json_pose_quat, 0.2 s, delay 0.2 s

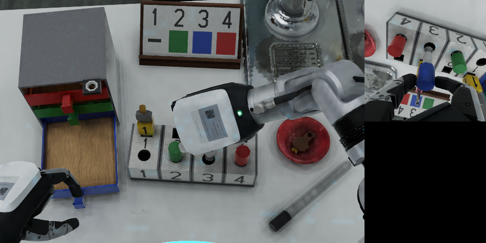R 335 -26 140, 35 -2 -94, -21 97 -10, 25, tips 11 112 168, 7 158 176, -1 112 105, -22 117 102, -41 128 102. L 218 186 133, 3 -69 -72, 99 -5 9, 33, tips 14 109 163, 20 164 177, 17 111 102, 38 117 97, 57 126 94. Camera -18 -4 843, 48 3 -88, 2 -100 -3
{"right": {"position": [0.335, -0.026, 0.140], "rotation": [0.173, -0.111, 0.978, -0.029], "gripper": 0.025, "thumb": [0.011, 0.112, 0.168], "index": [0.007, 0.158, 0.176], "middle": [-0.001, 0.112, 0.105], "ring": [-0.022, 0.117, 0.102], "little": [-0.041, 0.128, 0.102]}, "left": {"position": [0.218, 0.186, 0.133], "rotation": [0.287, 0.685, 0.625, -0.242], "gripper": 0.033, "thumb": [0.014, 0.109, 0.163], "index": [0.020, 0.164, 0.177], "middle": [0.017, 0.111, 0.102], "ring": [0.038, 0.117, 0.097], "little": [0.057, 0.126, 0.094]}}

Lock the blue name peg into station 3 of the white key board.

{"right": {"position": [0.333, -0.028, 0.129], "rotation": [0.177, -0.105, 0.978, -0.026], "gripper": 0.007}, "left": {"rotation": [0.287, 0.684, 0.625, -0.242], "gripper": 0.039, "little": [0.057, 0.126, 0.093]}}
